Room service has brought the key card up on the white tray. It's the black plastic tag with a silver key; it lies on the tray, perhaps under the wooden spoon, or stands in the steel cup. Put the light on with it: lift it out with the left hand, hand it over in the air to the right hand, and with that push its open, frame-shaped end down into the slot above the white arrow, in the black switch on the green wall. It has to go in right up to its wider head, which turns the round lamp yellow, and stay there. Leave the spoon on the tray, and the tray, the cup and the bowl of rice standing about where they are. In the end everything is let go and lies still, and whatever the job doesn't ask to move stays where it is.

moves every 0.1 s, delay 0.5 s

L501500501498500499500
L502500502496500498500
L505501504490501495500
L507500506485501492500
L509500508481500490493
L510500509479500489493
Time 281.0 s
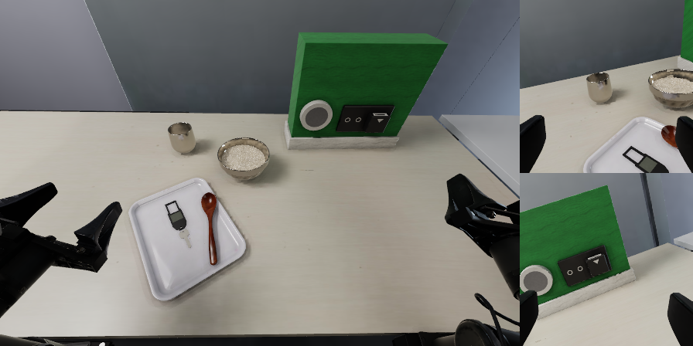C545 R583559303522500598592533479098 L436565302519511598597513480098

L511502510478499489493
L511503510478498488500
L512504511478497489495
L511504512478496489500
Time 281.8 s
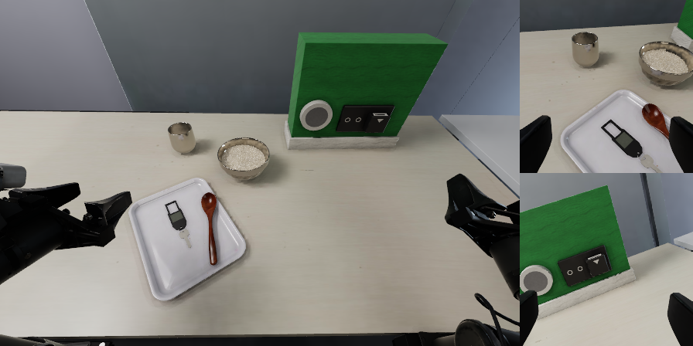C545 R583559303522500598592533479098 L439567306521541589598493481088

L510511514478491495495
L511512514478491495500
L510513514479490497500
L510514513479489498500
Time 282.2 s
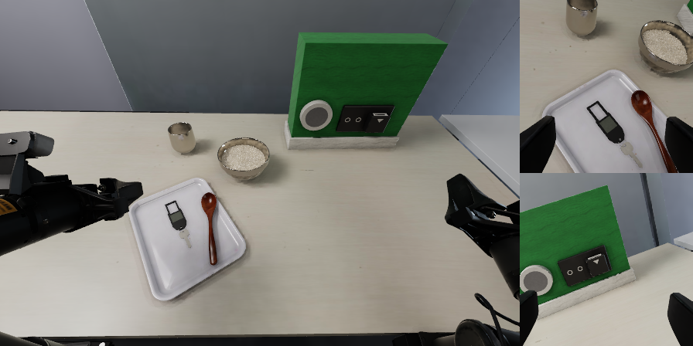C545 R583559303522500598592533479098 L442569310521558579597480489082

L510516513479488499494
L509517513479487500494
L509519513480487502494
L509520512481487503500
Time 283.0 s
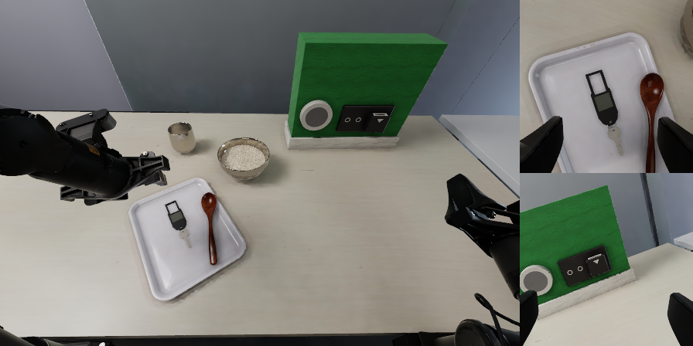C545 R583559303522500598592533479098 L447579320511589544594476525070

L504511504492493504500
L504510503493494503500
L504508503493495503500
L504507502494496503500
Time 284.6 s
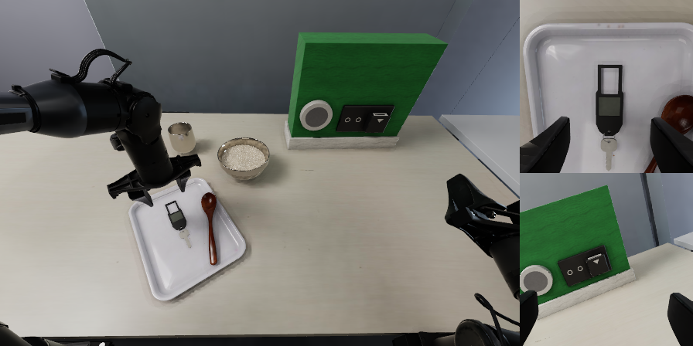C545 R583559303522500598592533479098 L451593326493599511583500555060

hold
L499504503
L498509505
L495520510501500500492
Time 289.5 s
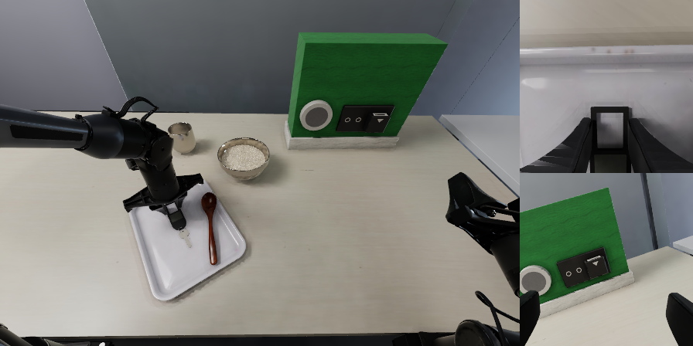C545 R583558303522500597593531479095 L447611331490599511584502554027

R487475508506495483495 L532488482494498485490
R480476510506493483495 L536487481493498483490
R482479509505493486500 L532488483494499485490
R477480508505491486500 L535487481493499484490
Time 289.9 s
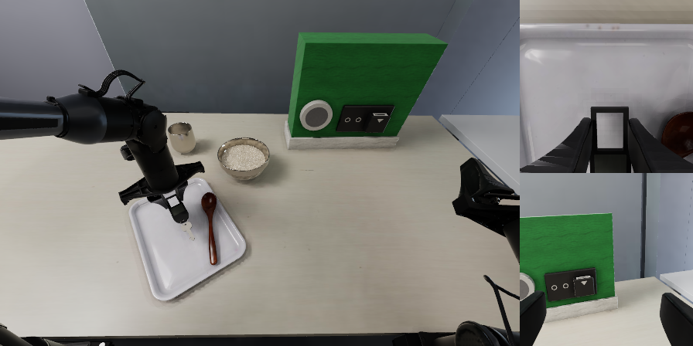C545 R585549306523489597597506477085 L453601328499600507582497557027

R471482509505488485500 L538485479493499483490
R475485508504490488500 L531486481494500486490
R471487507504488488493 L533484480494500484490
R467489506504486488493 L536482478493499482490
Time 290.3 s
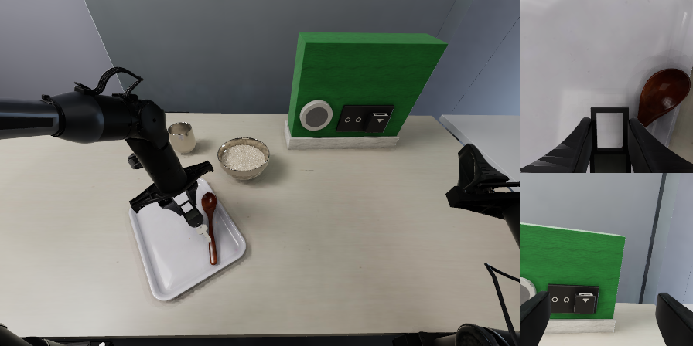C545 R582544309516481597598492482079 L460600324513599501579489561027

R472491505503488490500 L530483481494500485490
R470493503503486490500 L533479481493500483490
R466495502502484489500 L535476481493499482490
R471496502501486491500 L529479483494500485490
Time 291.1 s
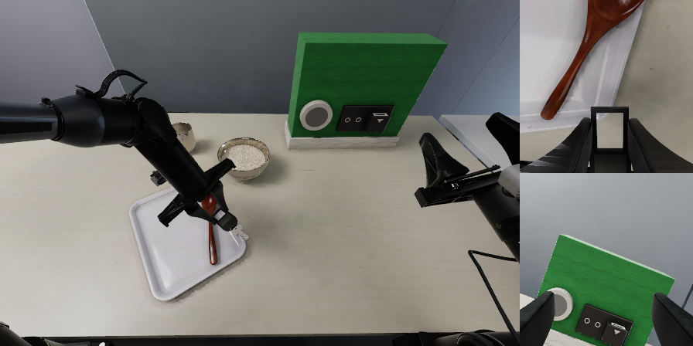C545 R565538313487475596595468505073 L480595315544590490568474568027

R466507494498481493500 L531467485494499480490
R474505495498486495500 L525472486495500484490
R473507492497484495494 L526467487495499482490
R471510491496483494494 L527463487495499480490
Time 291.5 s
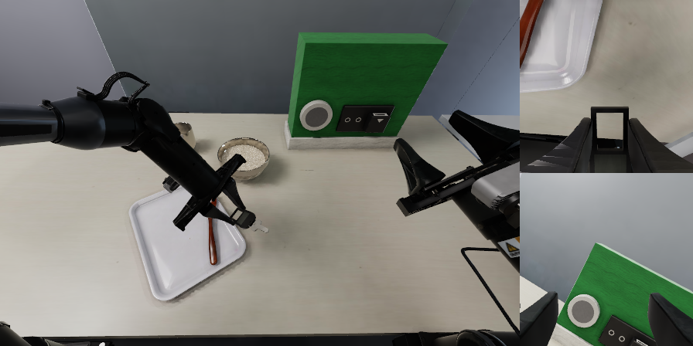C545 R553539312466478592588458523067 L491589312560579487560467573027

R476507492497486496500 L522468488496500483490
R476510489496485495500 L522466489496500482490
R473513486495482495500 L522463490496499481490
R470516482493479494495 L519465490497499483490
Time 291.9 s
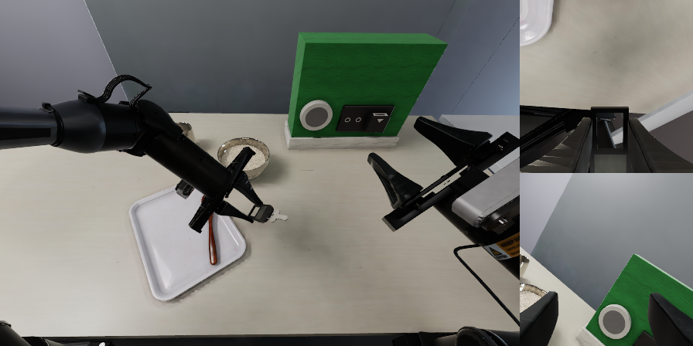C545 R544542310449484584579452538066 L499583310573567485551462578027

R473515481493480494495 L515469491498500486490
R479512484494484496500 L510476491499501490490
R483510486495487497500 L506482491500503493490
R486508488496489497500 L504485491501503495490
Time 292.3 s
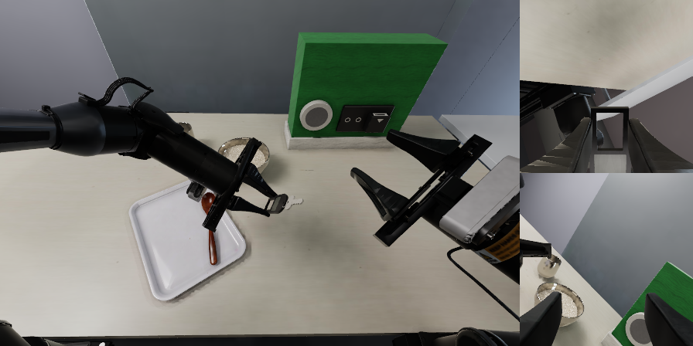C545 R536546307435491576569450553062 L506576309583554486541459582027

R489506490496490498500 L503487491501503496490
R491505491497492498500 L502487492501503496490
R492504492497493499500 L502488492501503496490
R494503495498495499500 L502488492501503496490
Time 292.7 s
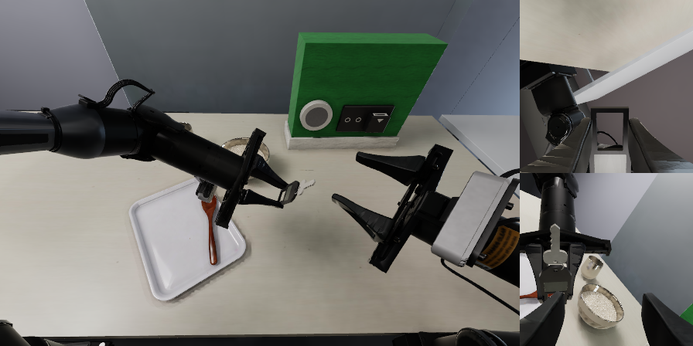C545 R528552301421501562553450569058 L510571308589544488533457584027

R495502495498495499500 L502490493501503496490
R495502495498494499500 L501493495501502498490
R494503494497494499500 L501497498
R495501496498496500500
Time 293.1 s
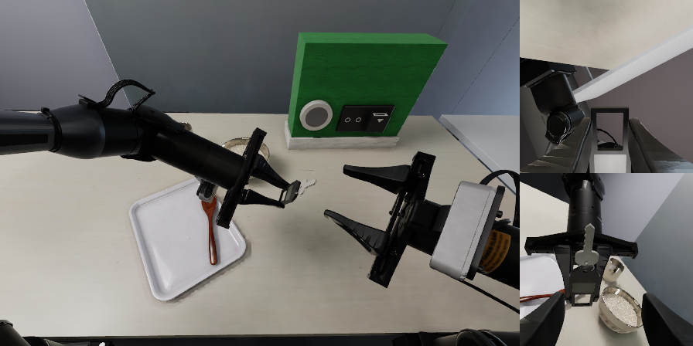C545 R525554298416505554545451575058 L511570308589543487533457584027

R498500499
hold
hold
hold
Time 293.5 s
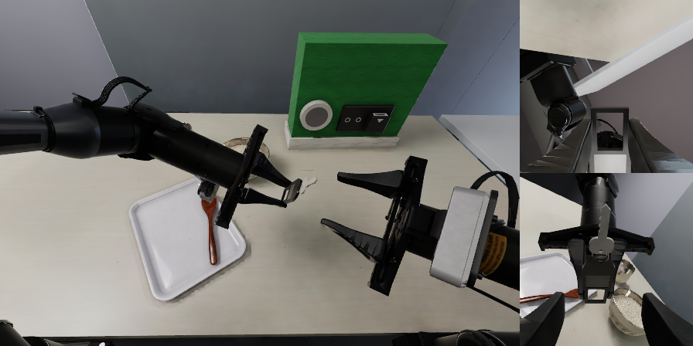C545 R523556296413508549540452578058 L511567306590540486533455583027

hold
hold
hold
hold
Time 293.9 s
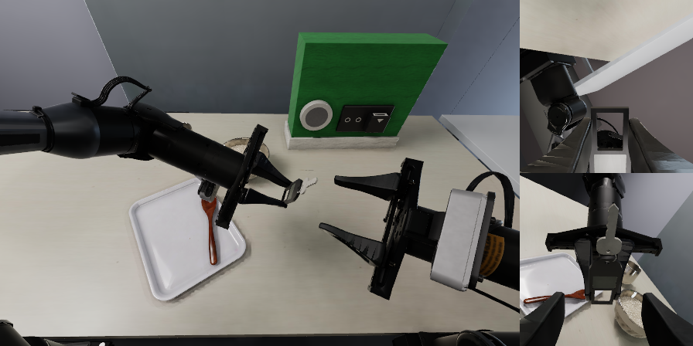C545 R522556295412509547538453580058 L511567306590540485533455583027

hold
hold
hold
R497500503500498501500
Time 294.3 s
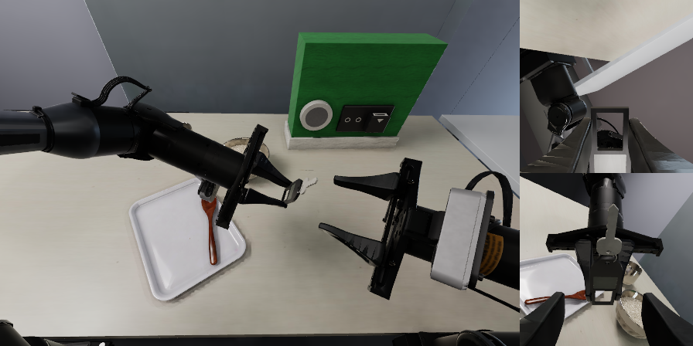C545 R522556295412509546538453580058 L511567306590540485533455583027

R493501505499497502500
R487502509499495503500
R484502511499495503500
R484502511500496503500
R486502510501498502494
R488501508501499502494
R491501507
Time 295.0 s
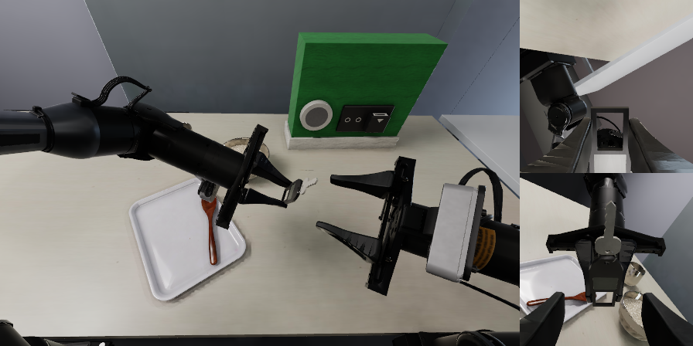C545 R521557296410509544536456582058 L511567306590540485533455583026

R492501506
R492502505
R495502504
R496502505
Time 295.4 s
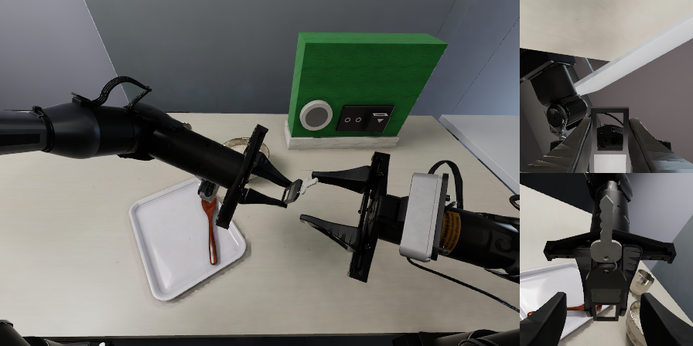C545 R516558299408507539533458585054 L511567306590540485533455583026

R495502505
R496502504
R498502503
R499503502
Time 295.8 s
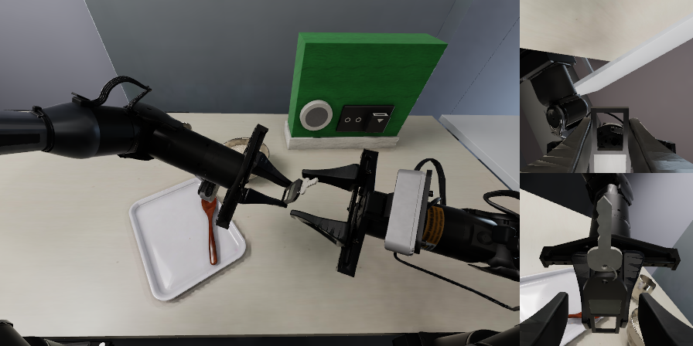C545 R513558300408505538533458585052 L511567306590540485533455583026

R500502502
R500502501500501499460
R500502501499501499460
R500502501500500499463
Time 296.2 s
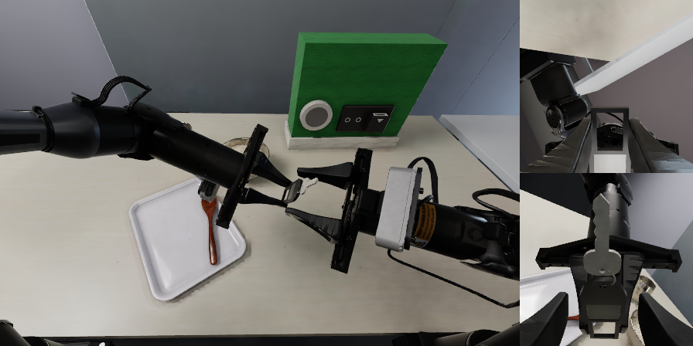C545 R512558301408505538533458585052 L511567306590540485533455583026

R501502501500500499469
R501501501500500499469
R500501500500500499469
hold
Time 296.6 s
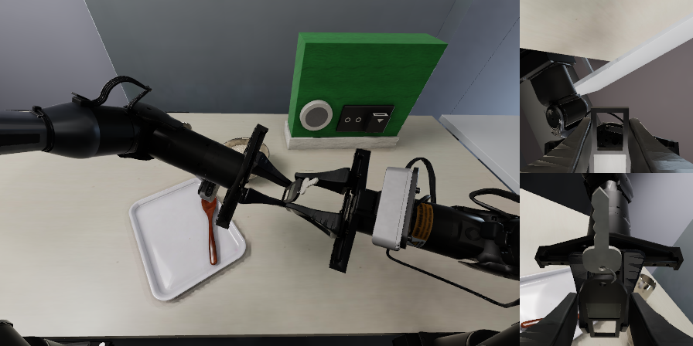C545 R511559301408505538533459585038 L511567306590540485533455583026

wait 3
L500500500500500500522
L500500499500500499522
L500500499499500499518
R499497499
R499496498
R499496498
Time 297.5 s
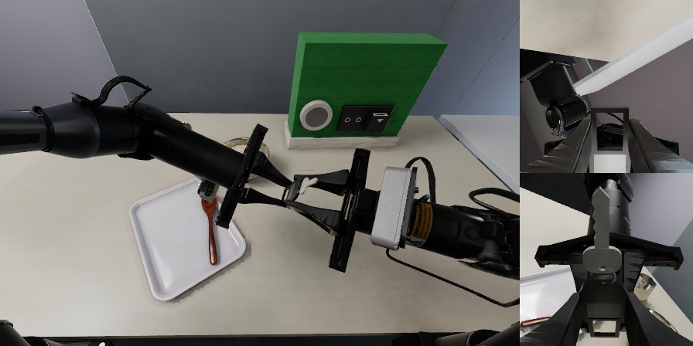C545 R511559302408506538533458585032 L511567306590540486533455583028

R499497498
R499497499 L496499501500499500500
R500497499 L493499501
R503498500 L483494503503496503500
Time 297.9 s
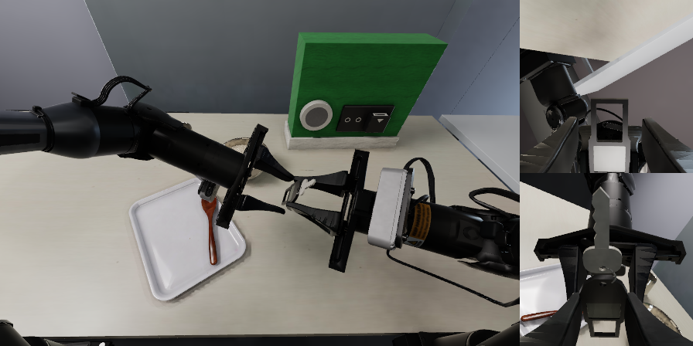C545 R512560302408508539532458585032 L511567306590540486533455583047

R507498501499501501490 L473488505505493504500
R513498514498506500490 L464484507509490506500
R517498525497511500490 L459483508511487508500
R513499521497509499490 L470490507508490507500
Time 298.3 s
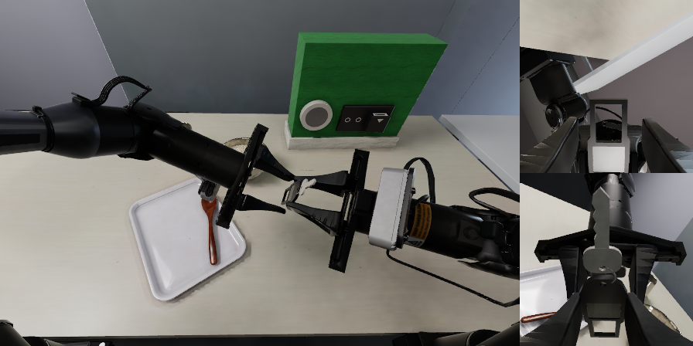C545 R511560302408507539532458585032 L511567306591539485533455583047

R514500528497511499490 L475493508507490507500
R516501536496514499490 L477494508507489507500
R518501542495516499490 L476493509509488507500
R521502546493518499490 L480494509507490506500
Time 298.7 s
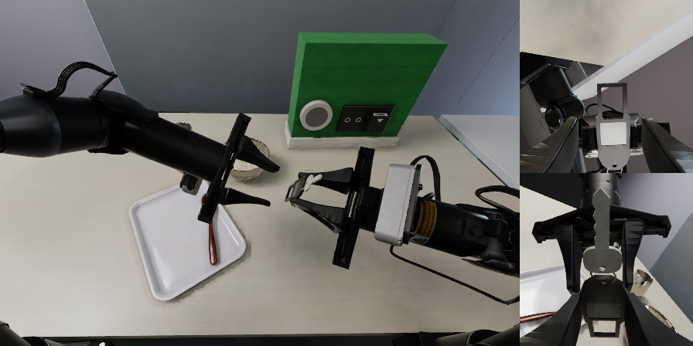C545 R514558304409506541535459584032 L503562307590543494529450581047

R523503547492519499490 L484497509506491504500
R524504545492518499490 L487498508504492503500
R526504544492518500490 L490499507503494503500
R528504543492518501490 L492500507502495502500
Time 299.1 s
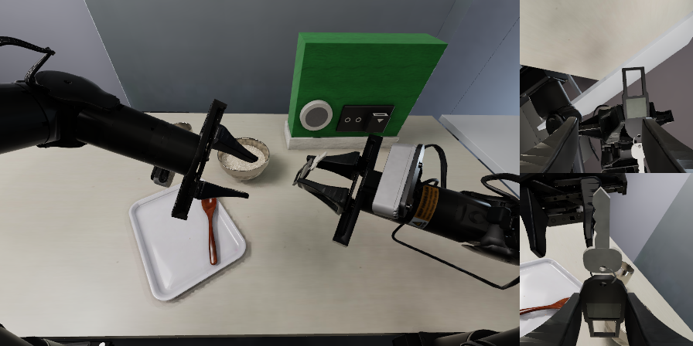C545 R517557312414507550544460580032 L496558307588548504526445579047

R527504540493518501490 L494501506502496502500
R529505540492518501490 L495500506502496501500
R532506540492519502490 L496501506502496501500
R531506537492517502490 L496501506502496501500
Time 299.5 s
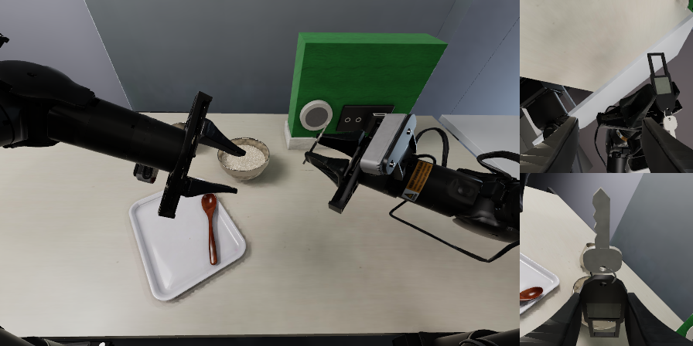C545 R523556326424510564557464574032 L492556308585551512524442578047

R532506535492518502490 L496501505501497501500
R534506535491518503490 L497501503
R532507531492517503490
R534508531491517503490
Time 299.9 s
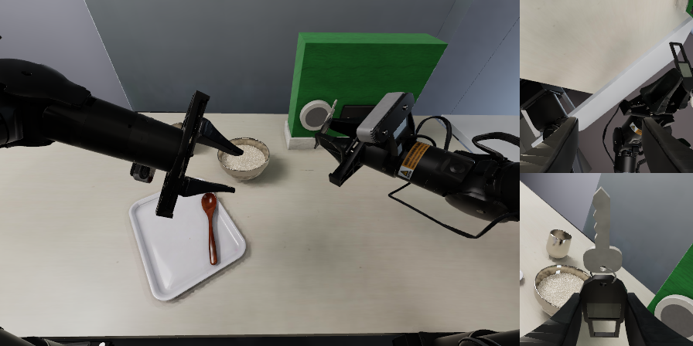C545 R530556338436513576570469565031 L491556308585551513523442578047

R536509531491518504490
R533508527491516504490
R535509526491517505490
R538510526490518505490
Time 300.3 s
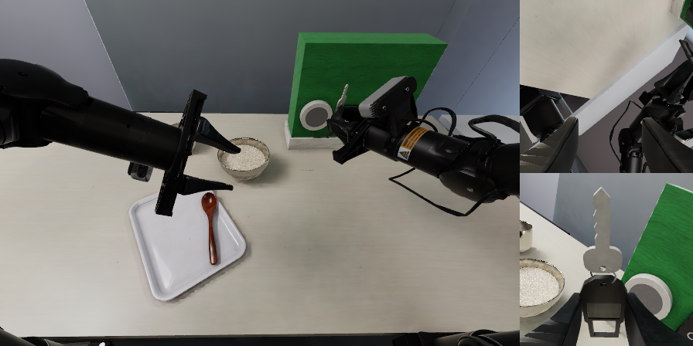C545 R538557348448517584579474555031 L490556310584552516522441577047

R533509522491515504490
R535510520491516505490
R534511519491515506490
R532511518492515506490
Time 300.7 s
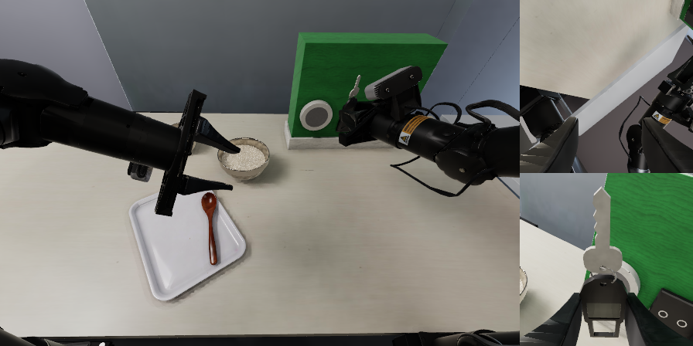C545 R547558358462521590589481542031 L490556310584552516522441578047

R529511515492513505490
R525510511493511505490
R522509509494510504490
R519508507495509503490
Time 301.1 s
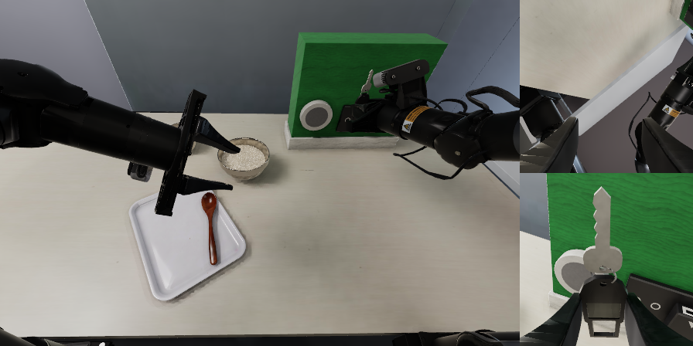C545 R557559366477528593596489527031 L490556310584552516521441578047

R517507506495507503490
R515506504496506502490
R514506504496506502490
R512507504496505501490
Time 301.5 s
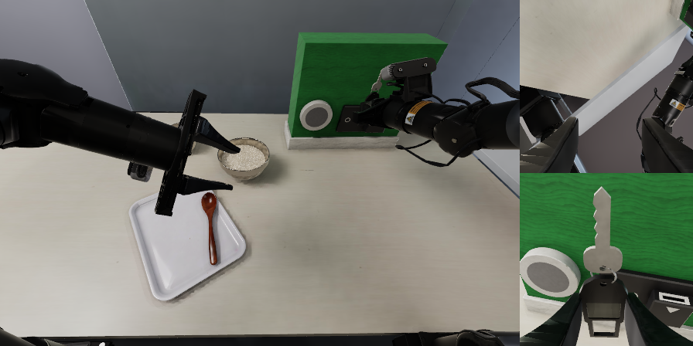C545 R565562371486533594599496516031 L490556310584552516521441578047

R513507504496505501490
R512506503496504501490
R510505501497504501490
R507505500497503500490
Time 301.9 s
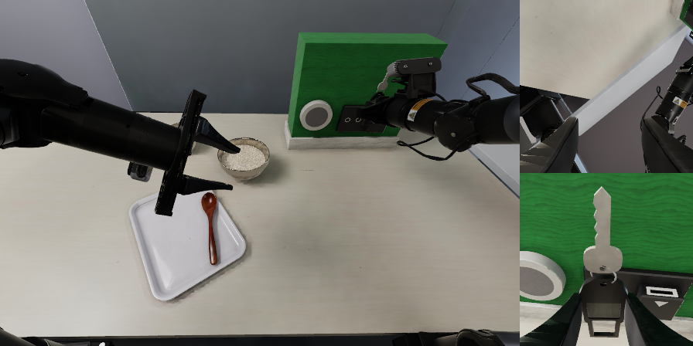C545 R569563373491535593600500509031 L490556310584552516521441578047

R505505500
R505504500
R504504500
R503503500
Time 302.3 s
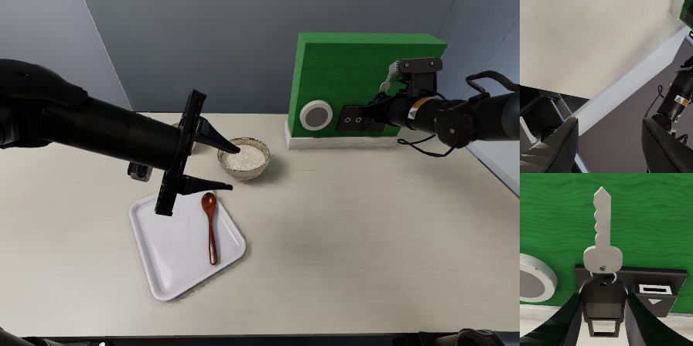C545 R571563374494537593600502506031 L490556310584552516521441578047

R503502500
R502501500
hold
hold
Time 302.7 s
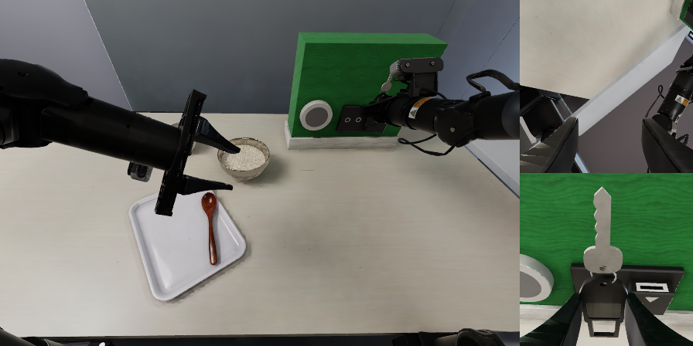C545 R572564374495538592600502504031 L490556310584552516521441578047

hold
R505499505501500499490
R509498510502500497490
R515497519503501495490
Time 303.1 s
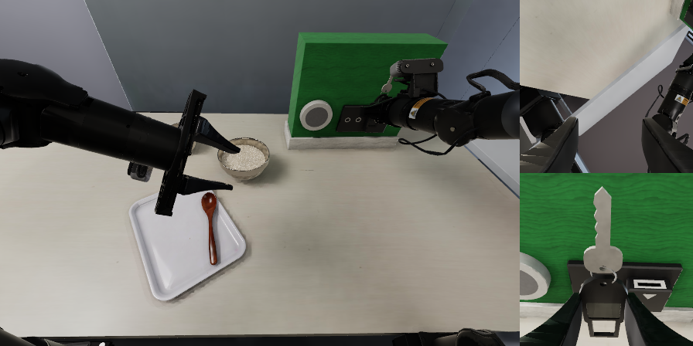C545 R572564374496539592600502504031 L490556310584552516521441578047

R517495523503500493490
R516494523504500493490
R512494516503500495490
R508496513502500496490
R506497513502500498490
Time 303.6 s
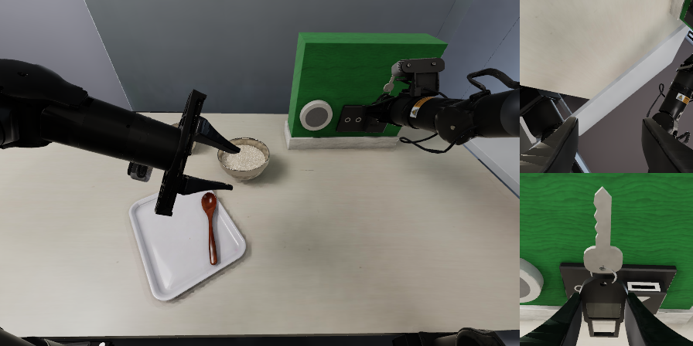C545 R575565376498539592600500503031 L490556310584552516521441578047

R506498512
R506499510502500499490
R505498509
R503498508501500499490
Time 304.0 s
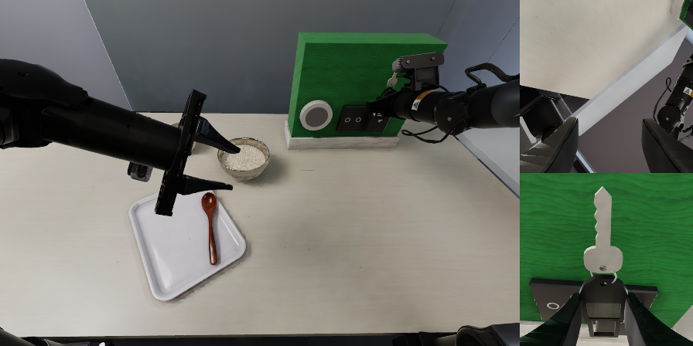C545 R580564383501537593600493502031 L490556310584552516521441578047

R502497508
R502498508
R502499506
R501500503
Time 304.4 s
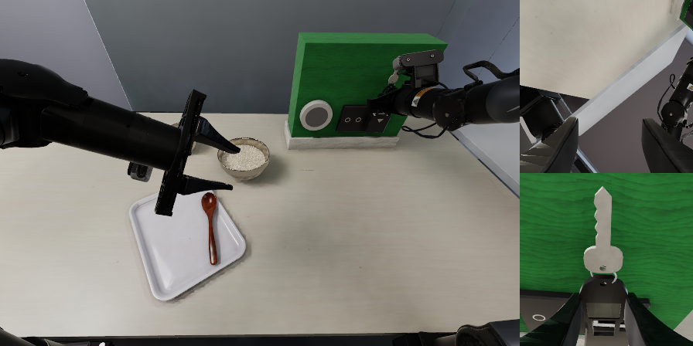C545 R582564387502536593600491501031 L490556310584552516521441578047

hold
hold
hold
R502502500
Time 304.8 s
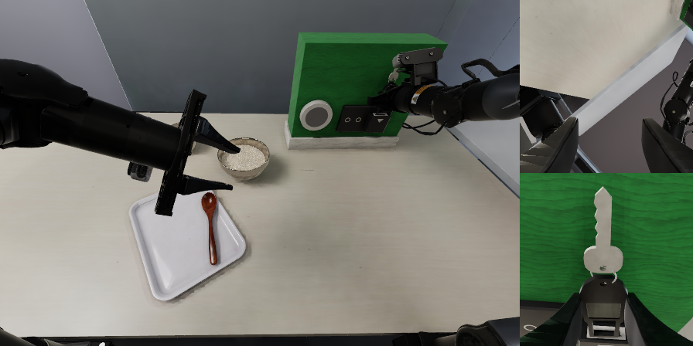C545 R583563389502535594600490501031 L490556310584552516521441578047

R504504501
R504505501
R501505501499500500490
R498503501
